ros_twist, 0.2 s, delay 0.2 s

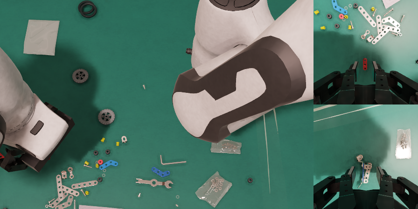R 408 -115 28, 1 -2 -100, -98 20 -1, 40. L 287 196 40, 0 -1 -100, -88 48 -1, 26. Camera 51 -30 764, 42 2 -90, 5 -100 0

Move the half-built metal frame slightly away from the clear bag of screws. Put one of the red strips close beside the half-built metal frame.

right_twist: {linear: {x: -0.001, y: -0.001, z: -0.005}, angular: {x: 0.00, y: 0.00, z: 0.00}}
right_gripper: {position: 0.040}
left_twist: {linear: {x: 0.002, y: 0.004, z: -0.013}, angular: {x: 0.00, y: 0.00, z: 0.00}}
left_gripper: {position: 0.026}
